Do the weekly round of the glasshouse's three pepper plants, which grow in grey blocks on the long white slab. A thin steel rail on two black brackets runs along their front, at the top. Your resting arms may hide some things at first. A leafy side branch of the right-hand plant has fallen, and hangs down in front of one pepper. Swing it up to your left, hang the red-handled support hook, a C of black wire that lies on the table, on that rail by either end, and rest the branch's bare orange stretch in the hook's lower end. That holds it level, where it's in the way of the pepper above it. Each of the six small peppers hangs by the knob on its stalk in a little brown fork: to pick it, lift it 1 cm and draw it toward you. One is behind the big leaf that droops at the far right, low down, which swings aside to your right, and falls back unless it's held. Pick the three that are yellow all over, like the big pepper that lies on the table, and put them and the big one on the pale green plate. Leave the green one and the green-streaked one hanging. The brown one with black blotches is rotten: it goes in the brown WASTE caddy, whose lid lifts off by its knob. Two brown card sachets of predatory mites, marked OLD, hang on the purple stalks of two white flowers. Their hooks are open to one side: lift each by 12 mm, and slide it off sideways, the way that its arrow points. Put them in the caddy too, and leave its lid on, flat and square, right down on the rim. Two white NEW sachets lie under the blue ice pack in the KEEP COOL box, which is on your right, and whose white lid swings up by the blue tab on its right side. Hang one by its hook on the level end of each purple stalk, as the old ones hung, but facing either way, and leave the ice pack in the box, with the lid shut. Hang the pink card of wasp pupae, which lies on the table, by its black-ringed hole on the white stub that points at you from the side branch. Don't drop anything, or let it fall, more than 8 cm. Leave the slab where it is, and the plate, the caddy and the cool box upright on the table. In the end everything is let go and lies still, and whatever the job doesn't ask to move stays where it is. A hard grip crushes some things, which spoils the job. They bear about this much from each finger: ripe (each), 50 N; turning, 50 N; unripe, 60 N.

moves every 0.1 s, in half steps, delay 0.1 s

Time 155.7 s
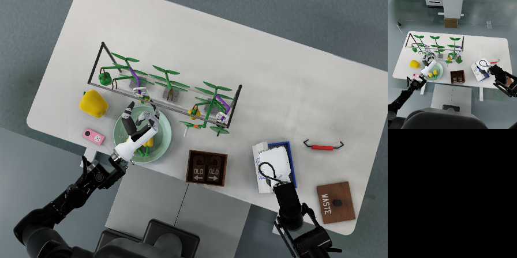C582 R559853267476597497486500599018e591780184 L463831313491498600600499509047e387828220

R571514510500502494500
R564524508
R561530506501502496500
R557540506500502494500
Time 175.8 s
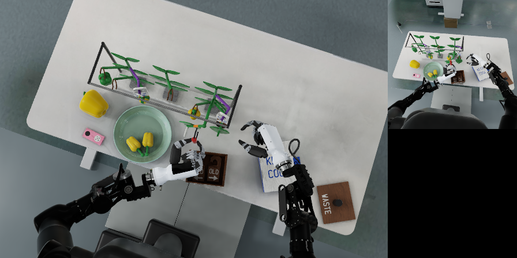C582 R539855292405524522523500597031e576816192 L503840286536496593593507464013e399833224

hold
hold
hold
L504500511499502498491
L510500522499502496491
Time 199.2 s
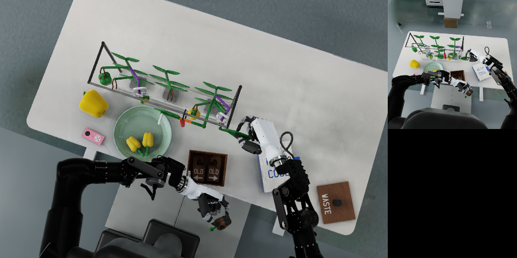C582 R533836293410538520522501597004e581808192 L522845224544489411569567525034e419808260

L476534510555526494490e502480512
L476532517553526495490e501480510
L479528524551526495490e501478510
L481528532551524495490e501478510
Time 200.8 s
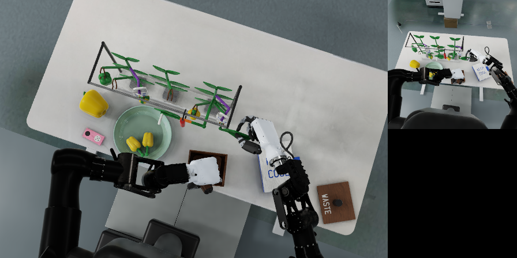C582 R533836293410538520522501597004e581808192 L512860254499595468596510527034e420794266

L503484533528510497490e499488503
L504482530525510498490e499488503
L505484526521508499490e501490502
L505484521518508498490e501490502
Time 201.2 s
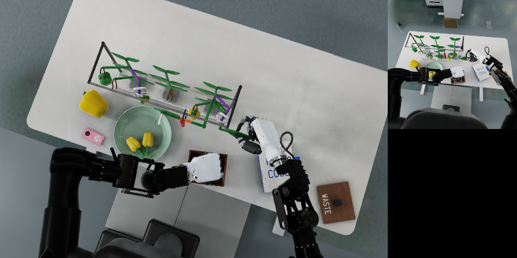C582 R533836293410538520522501597004e581808192 L512857261499599488598503521034e421792267

L504486518516506497490e499492503
L503488514512504498490e498494501
L502490512508504499490e498496501
L503492508e498496501
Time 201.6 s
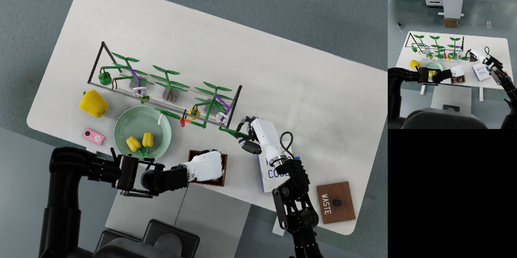C582 R533836293410538520522501597004e581808192 L513855264500600498599501517034e421791267

L501494504e500496500
L501496504
hold
hold
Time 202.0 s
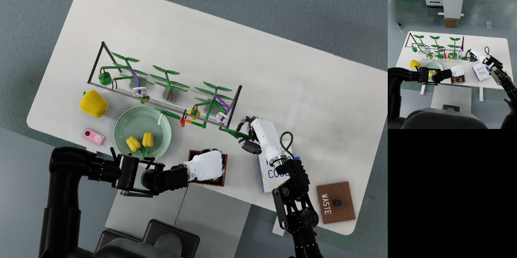C582 R533836293410538520522501597004e581808192 L513854264500600499599500516034e421790267

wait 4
L500512500
L500524500
L499532496
L501530496
L501522496
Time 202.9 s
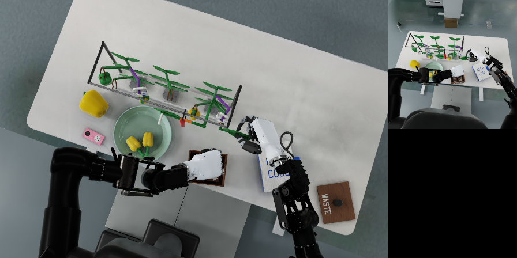C582 R533836293410538520522501597004e581808192 L513859265500600500599500516034e421792267

L501522496
L501526497
L501530497
L501530496
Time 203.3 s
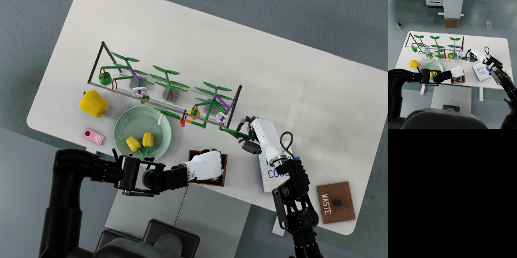C582 R533836293410538520522501597004e581808192 L513863265500600500599500516034e422794266

L501522496
L501522496
L501526497
L501532496
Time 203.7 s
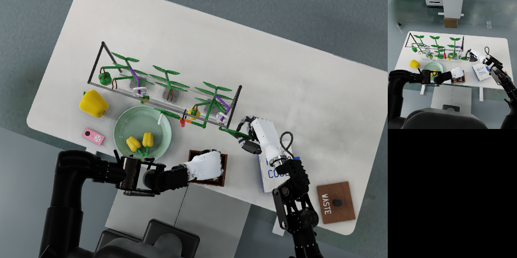C582 R533836293410538520522501597004e581808192 L513868265500600500599500516034e422797265

L501532496
L501522496
L501520496
L501526497
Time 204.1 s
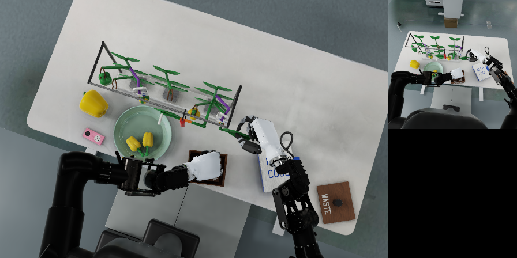C582 R533836293410538520522501597004e581808192 L513873265500600500599500516034e423800264

L501532496
L501528496
L502516495500500500514
L501506496502500499514
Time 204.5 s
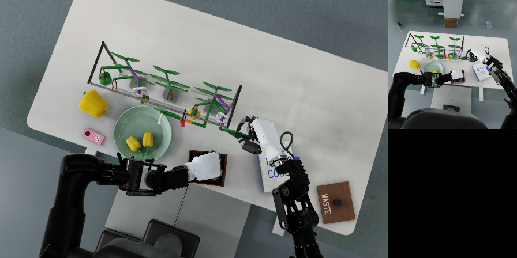C582 R533836293410538520522501597004e581808192 L513878265500600500599500516034e424802263

L501500497502500499505
L501500496
hold
hold
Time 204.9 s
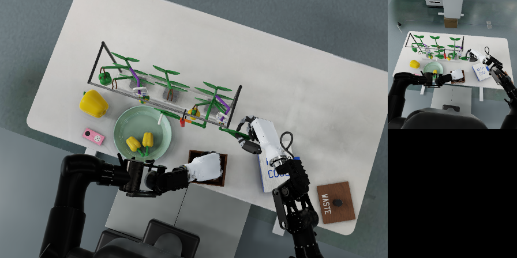C582 R533836293410538520522501597004e581808192 L513879265500600500599500517037e424802263

L499490498
L499478498
L501468504
L502468506
L501478504
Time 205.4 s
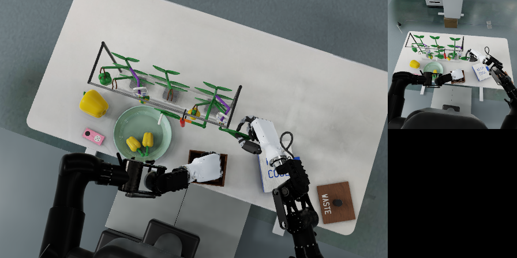C582 R533836293410538520522501597004e581808192 L513875264500600500599500516037e424801264

L499478504500500500515
L499472503500500500515
L501468504501500497509
L501468504
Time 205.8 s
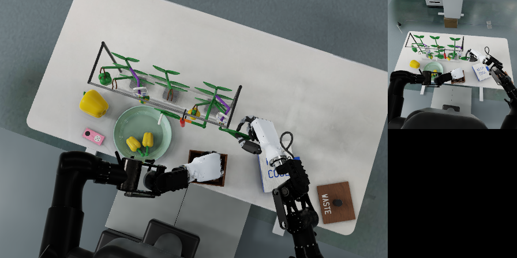C582 R533836293410538520522501597004e581808192 L513870264500600500599500516048e423798265

L499480504
L499492504
hold
hold
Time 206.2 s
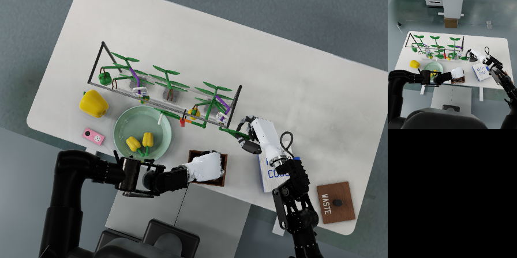C582 R533836293410538520522501597004e581809191 L513867264501600500599499516049e422797265

hold
R507524496501502504500
R514546493503502508500
R511566494498502507500
R505582496496502506500
R488586496495500504500
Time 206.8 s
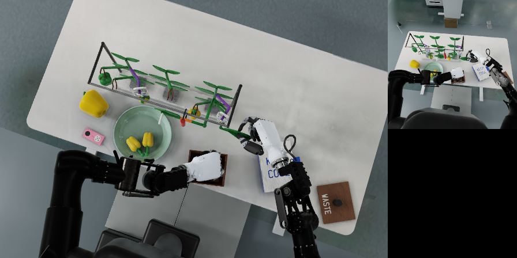C582 R535841293408531523523498597004e580812190 L513867264501600500599499516049e422797265

R475574496496498508500
R464560500498498507500
R459556503498498507500
R470538500
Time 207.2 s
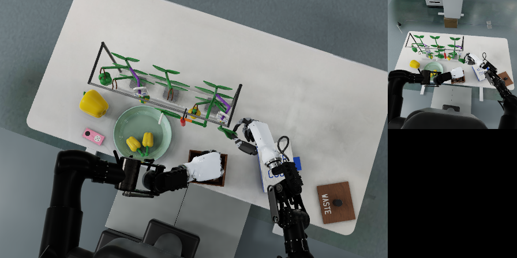C582 R531853294406526523524498597004e574817192 L513867264501600500599499516049e422797265

R476528498
R476526498496500501500
R482522496496498501513
R491518492496498499513
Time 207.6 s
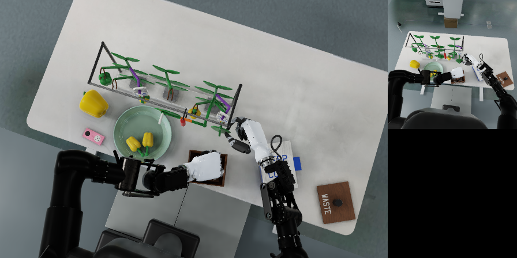C582 R526856296406523524524499597005e571819194 L513867264501600500599499516049e422797265

R499516492495498498506
R502516493
R502516493
R502516493
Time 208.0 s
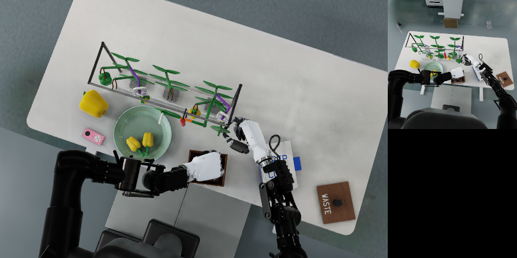C582 R525856295405523522523499597009e571820195 L513867264501600500599499516049e422797265

R514508493497500499517
R523504492497500499516
R525498493500502500509
R516498497
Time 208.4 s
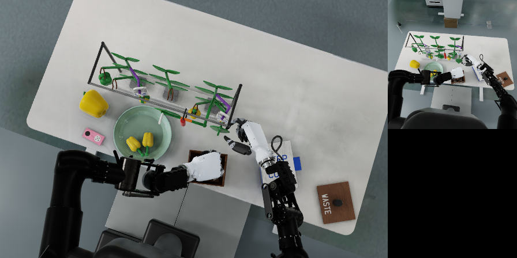C582 R528857294405524522523500597021e571819194 L513867264501600500599499516049e422797265

R511498496500500500517
R512498498500500500517
R514496497500500500510
R514496497500500500505
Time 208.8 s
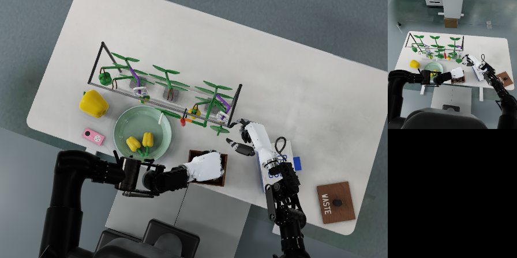C582 R530857294405524522523500597034e573819193 L513867264501600500599499516049e422797265

R516496499
R512498498
R508498499
hold
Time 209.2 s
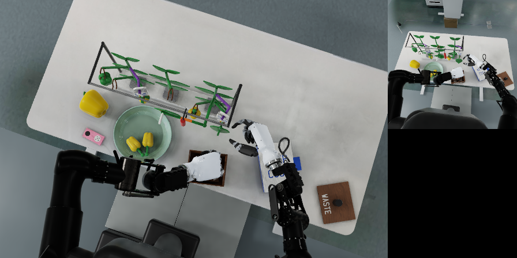C582 R532856293405524522523500597035e573818193 L513867264501600500599499516049e422797265

hold
hold
L499500498497498499500e496502499
L495502498489494491500e479514494
L484506497479488482500e454528488
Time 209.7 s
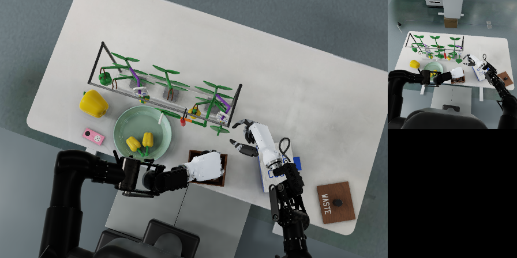C582 R532856293405524522523500597035e574818192 L514866264503600498598497517049e420797265

L468510500473480476500e430538480
L453512505471472472500e413544468
L438512515470468468500e400542456
L419510523472464467500e392536444
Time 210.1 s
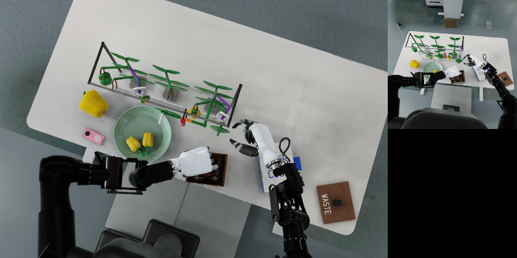C582 R532856293405524522523500597035e574818192 L509865265526595483592481534049e406804260

L401508532479462469500e388524433
L388508530484464472500e393512427
L378506527488464477500e401496426
L379502522494468483500e412484429
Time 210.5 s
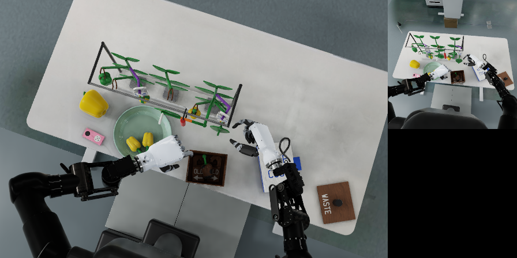C582 R532856293405524522523500597035e574818192 L491862273554582481573466558049e386808248

L389498515498474488500e427478436
L403498508501480491500e444474447
L426500500501486496500e459476461
L455502498500492500500e477484476
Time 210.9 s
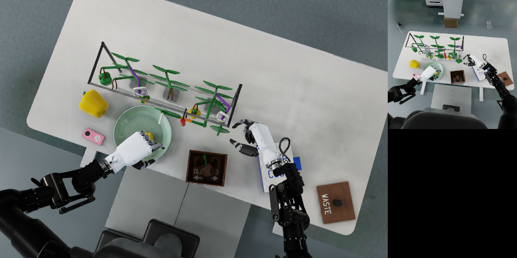C582 R532856293405524522523500597035e574818192 L471860277564576492558458570049e372804236

L482502496e490494491
L495500498
hold
hold
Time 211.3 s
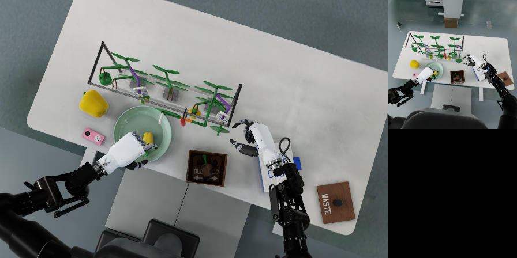C582 R532856293405524522523500597035e574818192 L467860277564576493557458571049e370803234

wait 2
L503502503499498496500e502506499
L510506516494494494500e509516501
L521510531487490487500e520532504
L534510543481486481500e532544506
L545510552476482474500e543554509
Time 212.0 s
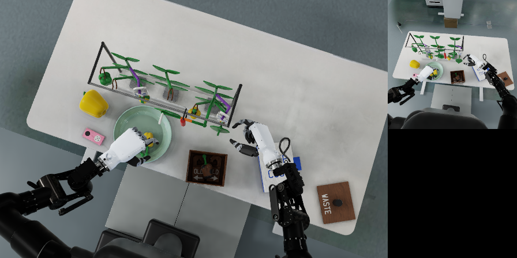C582 R532856293405524522523500597036e574818192 L469861282570571492549460577050e373807234

L555506557472482467500e554560509
L563500561468480462500e564562508
L567496560465478459500e572560505
L569492554465478453500e577556503
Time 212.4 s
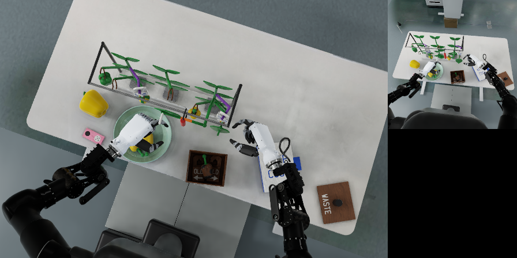C582 R532856293405524522523500597036e574818192 L479862295586550491527469591050e383818236

L566490549466478450500e579550503
L559490543467480454500e578542499
L551490538471484457500e571534497
L543492527475486464500e560526496
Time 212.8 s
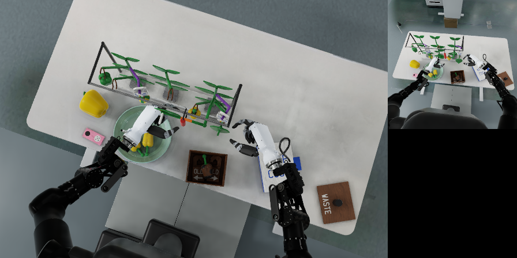C582 R532856293405524522523500597036e574818192 L489860307599517499503488599050e398827236

L533496516480488473500e546516497
L522496507488494483500e529510499
L510498503496498495500e513504500
L504500501
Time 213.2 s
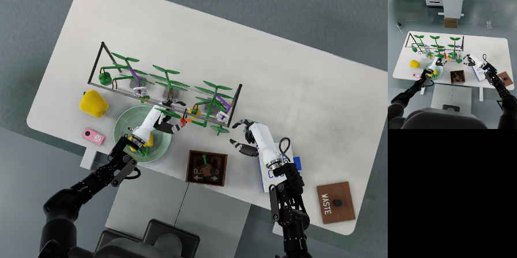C582 R532856293405524522523500597036e574818192 L494859310600500505495500600050e406830235

L504500499
L504500499
L503500497
L503500497
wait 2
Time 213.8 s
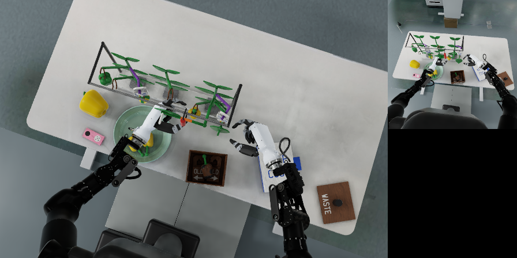C582 R532856293405524522523500597036e574818192 L494859310600500505495500600050e406831235

hold
L513500500
L526500502
L526498502
L524498502
L524500502
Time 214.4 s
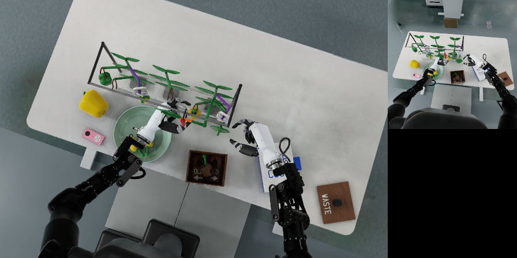C582 R532856293405524522523500597036e574818192 L498859310600500505495500600050e409831236

L519498500
L513498500502500499494
L507500502500500500494
L504500501500500500472e499494511
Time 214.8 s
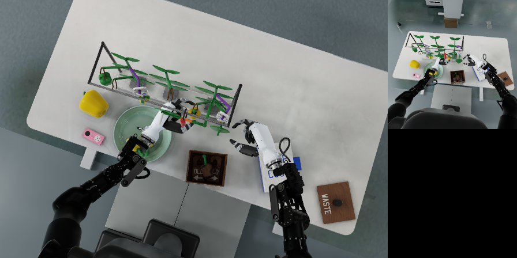C582 R532856293405524522523500597036e574818192 L502859311600500505495500600050e412831237

L502500499500500500472e498494511
L498496505502500499486
L497498503502500499486
L499498503500500500486
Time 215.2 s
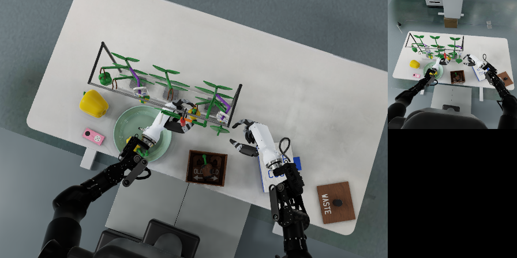C582 R532856293405524522523500597036e574818192 L502859310600500505495500600038e412830238

hold
hold
L498492501
L498486501
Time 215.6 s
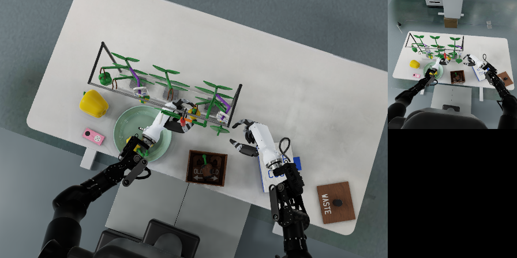C582 R532856293405524522523500597036e574818192 L502858310600500505495500600038e412830238

L498486501
L498488501
L496494495
L495500491
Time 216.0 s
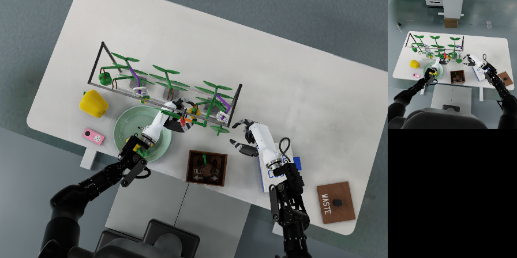C582 R532856293405524522523500597036e574818192 L502856310600500505495500600038e410830238

L495500491
L495502491
L494504489
L495506491
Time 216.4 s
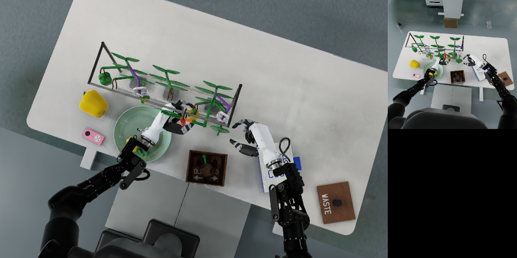C582 R532856293405524522523500597036e574818192 L502855309600499505495500600038e409830238

L495506491
L495504491
L495504491
L497504491
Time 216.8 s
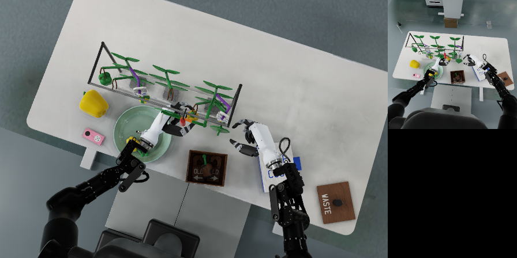C582 R532856293405524522523500597036e574818192 L501855307600500505495500600038e408830237

L499504490
L499504490
L499504490
L499504490
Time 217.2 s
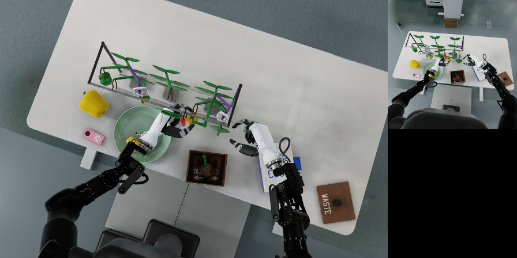C582 R532856293405524522523500597036e574818192 L500855306600500505495500600038e407830236

L499504490
L498504494
L499504496
hold
